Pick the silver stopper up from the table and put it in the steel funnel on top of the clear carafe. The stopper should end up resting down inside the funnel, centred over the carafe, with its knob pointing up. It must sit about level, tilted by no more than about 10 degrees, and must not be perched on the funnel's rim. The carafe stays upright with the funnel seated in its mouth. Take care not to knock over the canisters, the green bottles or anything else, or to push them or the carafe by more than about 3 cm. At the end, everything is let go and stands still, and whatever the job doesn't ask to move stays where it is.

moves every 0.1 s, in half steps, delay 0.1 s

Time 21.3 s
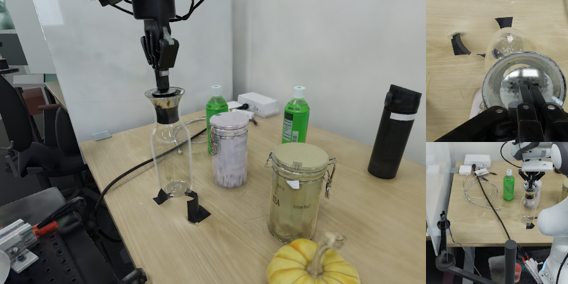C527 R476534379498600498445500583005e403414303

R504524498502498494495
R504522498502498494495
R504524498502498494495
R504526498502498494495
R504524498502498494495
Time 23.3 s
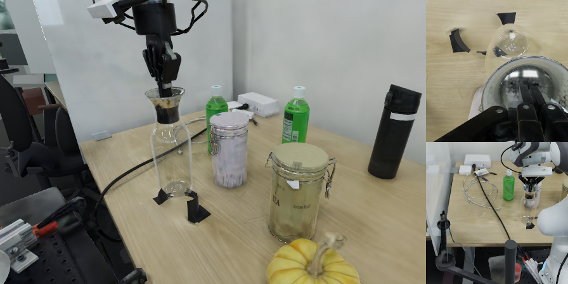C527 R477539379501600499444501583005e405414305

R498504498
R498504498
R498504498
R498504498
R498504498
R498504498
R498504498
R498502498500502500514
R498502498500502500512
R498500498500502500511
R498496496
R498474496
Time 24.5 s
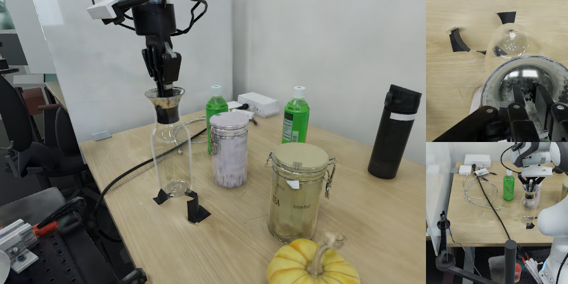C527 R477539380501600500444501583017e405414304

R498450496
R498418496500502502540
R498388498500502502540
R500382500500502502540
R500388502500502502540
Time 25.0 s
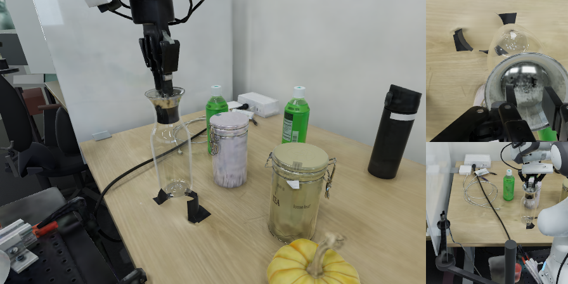C527 R477531379502600499444502583039e401414301

R498412502500502502540
R498434502500502504539
R498454500500502504529
R500466500500500504520
R500472502500500504511
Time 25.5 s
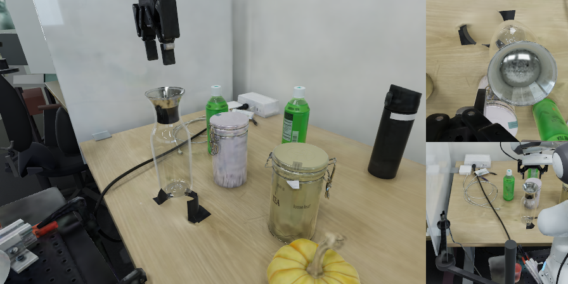C527 R476523379502600499444502583086e397415298

R500474502
R500474502
R500474502
R500476502
R498482502
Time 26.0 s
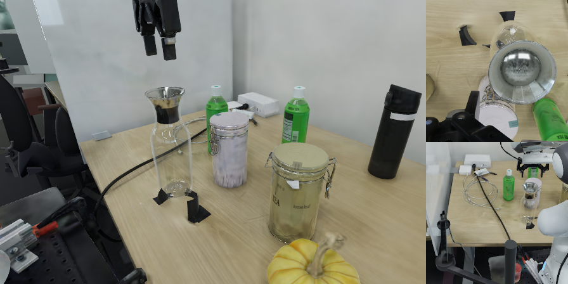C527 R477520379501600499445502583087e397415298

R496490502
R496498502
R496502502
R496504502
R498504500
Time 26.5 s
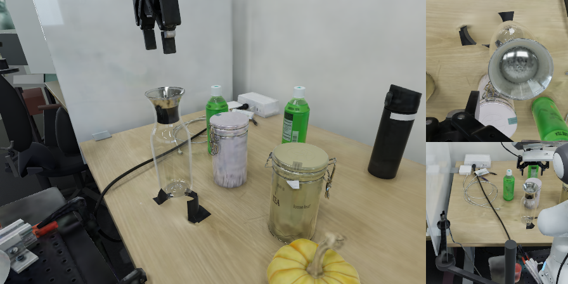C527 R477519379501600499445501583087e396415297

hold
hold
hold
hold
hold
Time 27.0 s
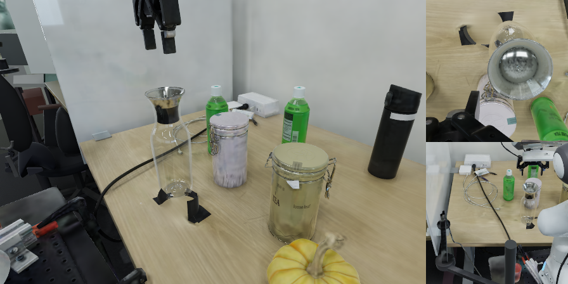C527 R476519379501600499444501583087e397415297

hold
hold
hold
hold
hold
hold
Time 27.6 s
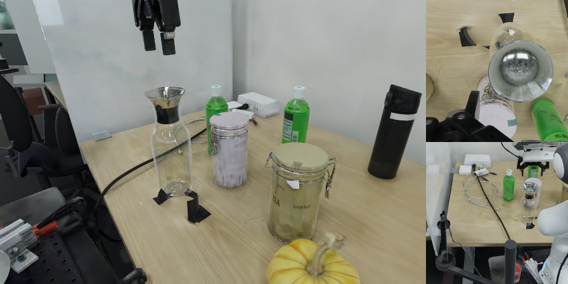C527 R476519379501600499444501583087e397415297

hold
hold
hold
hold
hold
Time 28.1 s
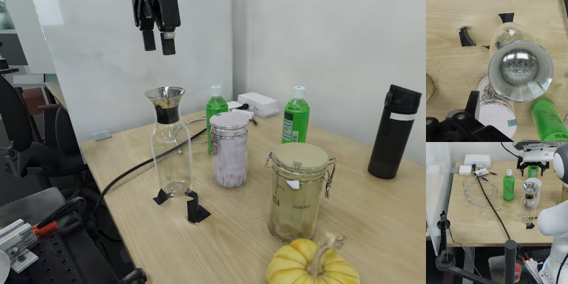C527 R476519379501600499444501583087e397415297

hold
hold
hold
hold
hold
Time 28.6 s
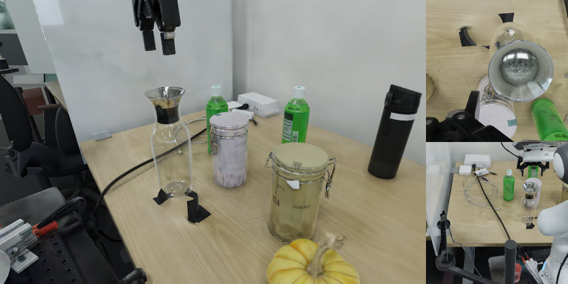C527 R476519379501600499444501583087e397415297

done
